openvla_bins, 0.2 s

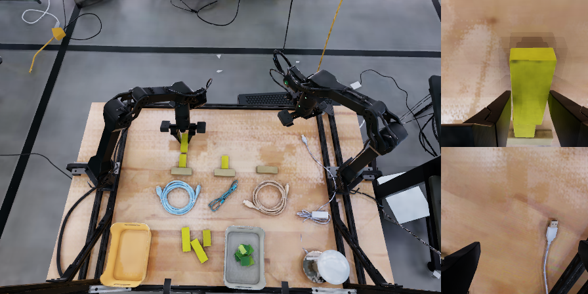R 299 -100 1041, 0 40 92, 90 -39 17, 80. L -152 -25 1125, -3 75 66, 100 2 2, 27. Camera 1043, 1 -41 -91

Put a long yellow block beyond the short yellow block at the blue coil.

128 128 128 128 128 128 255 129 130 130 128 128 128 44
